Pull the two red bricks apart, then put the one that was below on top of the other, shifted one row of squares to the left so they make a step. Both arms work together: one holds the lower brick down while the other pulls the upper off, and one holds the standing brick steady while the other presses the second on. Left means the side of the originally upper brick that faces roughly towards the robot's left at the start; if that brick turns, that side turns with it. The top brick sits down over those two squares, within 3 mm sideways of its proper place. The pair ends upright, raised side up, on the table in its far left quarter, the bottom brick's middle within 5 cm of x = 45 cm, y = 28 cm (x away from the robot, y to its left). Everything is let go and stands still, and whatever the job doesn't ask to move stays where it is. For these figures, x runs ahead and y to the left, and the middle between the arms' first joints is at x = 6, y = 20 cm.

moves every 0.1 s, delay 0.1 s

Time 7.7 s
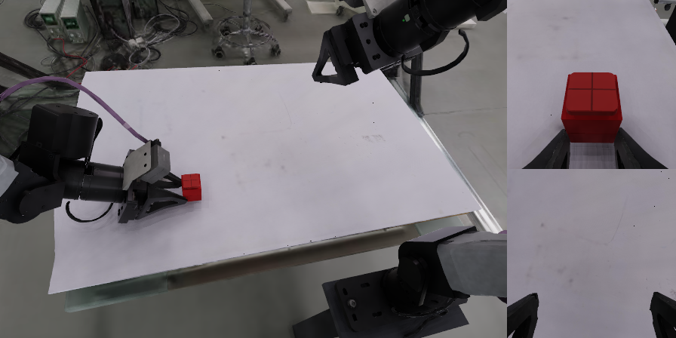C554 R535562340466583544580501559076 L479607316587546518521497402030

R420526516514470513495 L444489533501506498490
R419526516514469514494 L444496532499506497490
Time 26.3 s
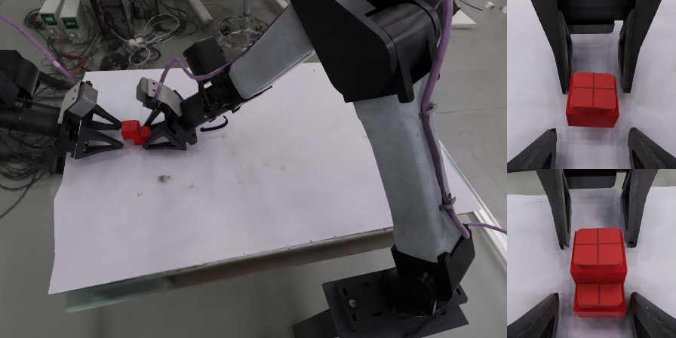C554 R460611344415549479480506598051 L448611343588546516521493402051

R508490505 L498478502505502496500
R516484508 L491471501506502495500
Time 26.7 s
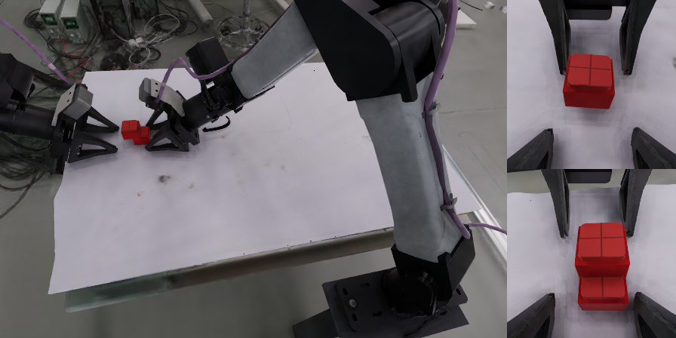C554 R464611344416551480481508598054 L444610342587547515522491403053

R533457513504500502500 L474450498508503495500
R525452511506498505500 L480451496507504494500
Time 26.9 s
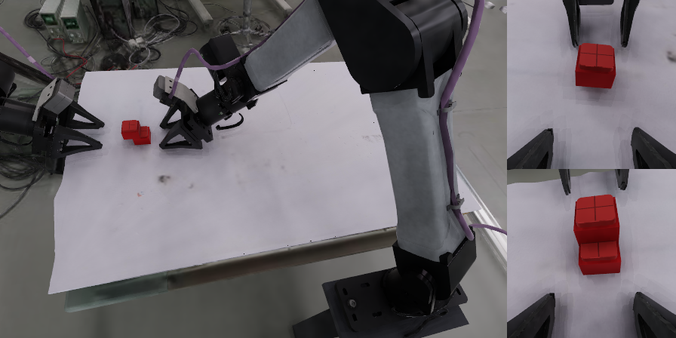C554 R472610346419555481486514598054 L436606342587547517523492403053

R509452508509496508500 L493458495507504494500
R499453506510494511500 L501464497507504495500
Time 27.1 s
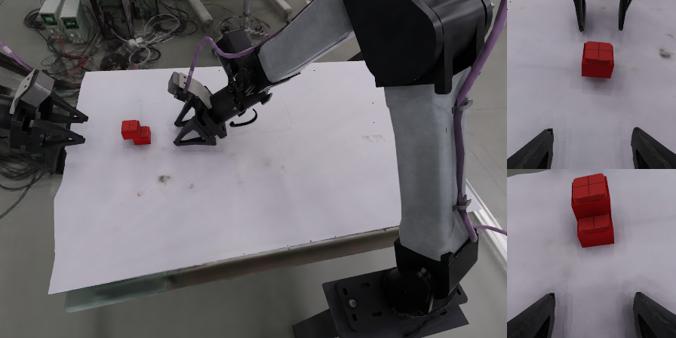C554 R477608347420557481487516598054 L433603341587546516521492403053

R493457505510494512500 L507471500506503495500
R490459506510495512500 L508473504507502495500
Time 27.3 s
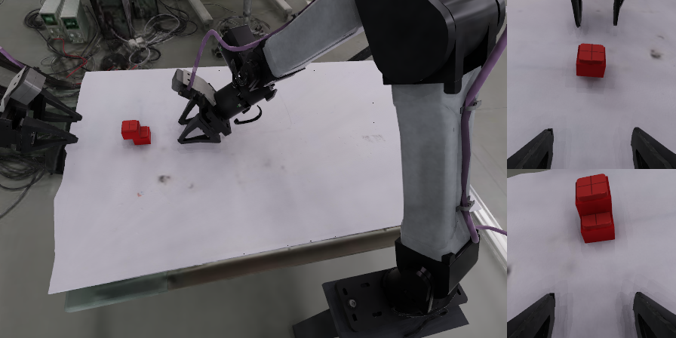C554 R478608346421557480487516598054 L433602339588546513520491402053

R489458508511495513500 L507473508508501495500
R488458508511495513500 L507475508508500495500
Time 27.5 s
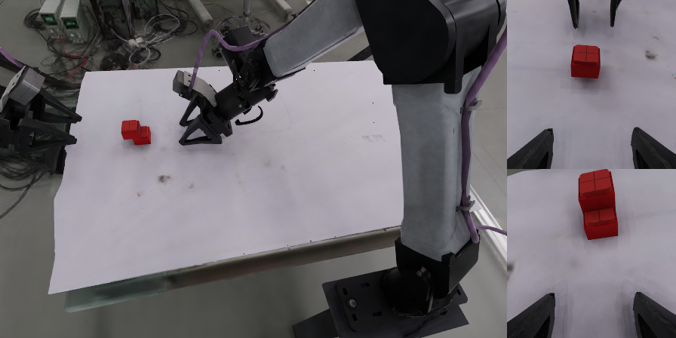C554 R478608346421557479487517598054 L433602339588546513519490402053

R487457509511495513500 L507475509508500495500
R487457509511496513500 L506476509508500496500
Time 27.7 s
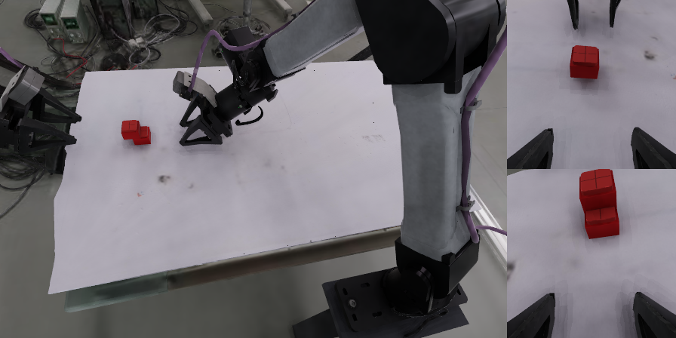C554 R478607346421557479486516598054 L433601339588546513519491402053

R488460509511496513500 L505478509508500496500
R490469509509497510500 L504483506506500496500
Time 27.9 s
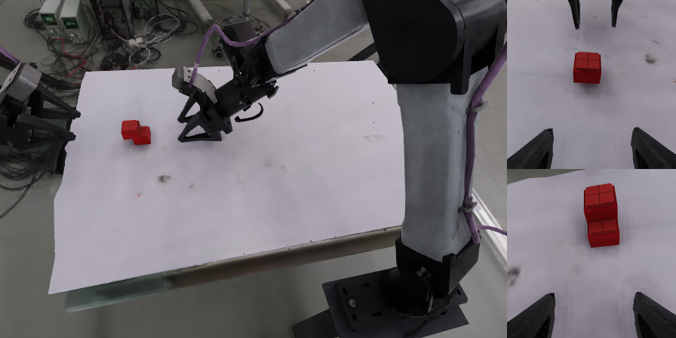C554 R476602346418554480483511598054 L433598341588544515519494402053

R493483507506498506500 L504492503503500497500
R496495504503499503500 L503499501
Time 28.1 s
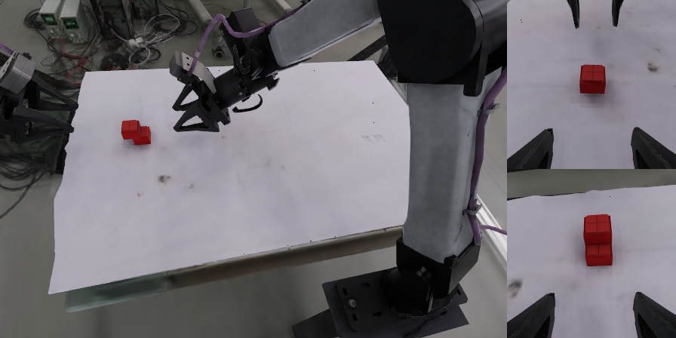C554 R475597348416550481481506598054 L433595341589542516520497402053

L502501500
R500503500 L501502500
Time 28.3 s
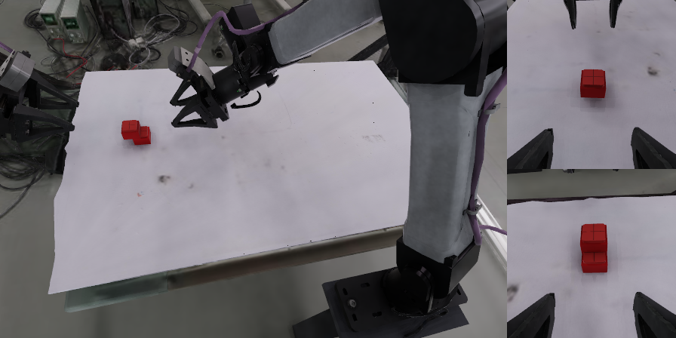C554 R474597348415549481481504598054 L434595341590541516519497402053

R501504500 L500503500
R501504499 L500503500
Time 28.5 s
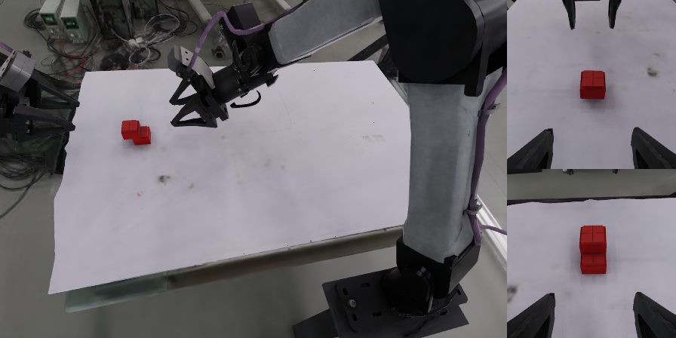C554 R474596348415549481481504598054 L434595341590541516519497402053

R501504499 L500503500
R501504499 L500502499
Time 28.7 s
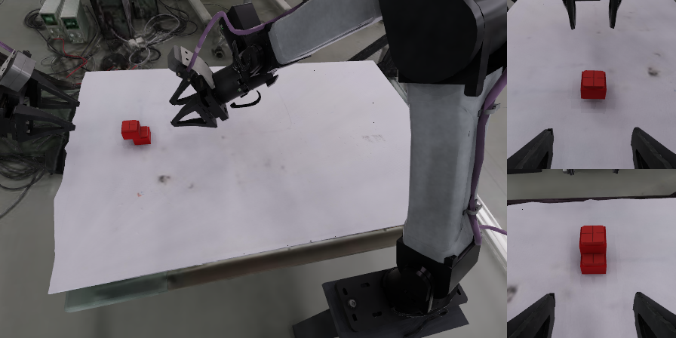C554 R474596348415549481481504598054 L434595342590541517519497402053

R501504499 L500502499
R501504499 L500502499
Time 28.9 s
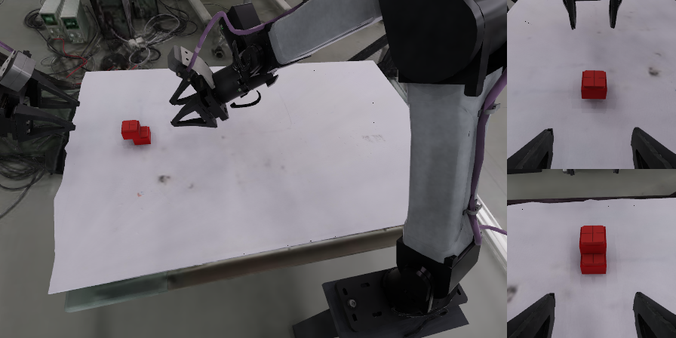C554 R474597348415549481481504598054 L434595342590541517519498402053

R501504499 L500502499
R501504499 L500502499
R501504499 L500502499
R501504499 L500502499
R501504499 L500502499
R501504499 L500502499
R501503500 L500502499
R501503500 L500502499
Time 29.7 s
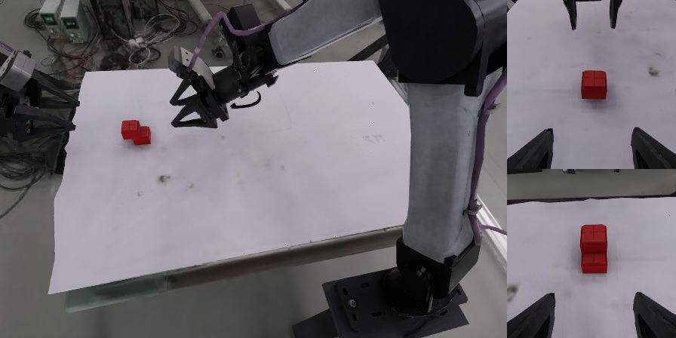C554 R475597348415550481481504598054 L434595342590541516519497402053

R500502500 L500502499
R500502500 L500502499
R500502500
R500502500
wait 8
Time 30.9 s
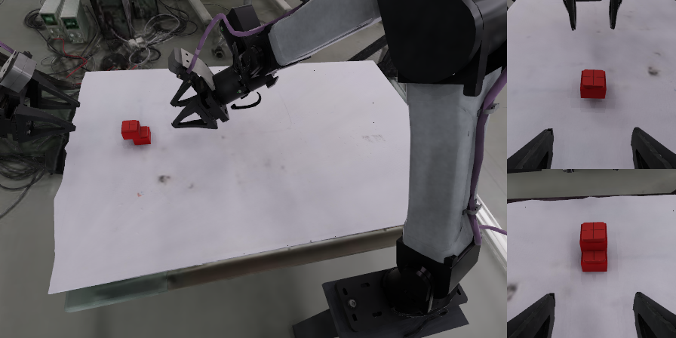C554 R475597348415550481481504598054 L434595342590541516519497402053

done
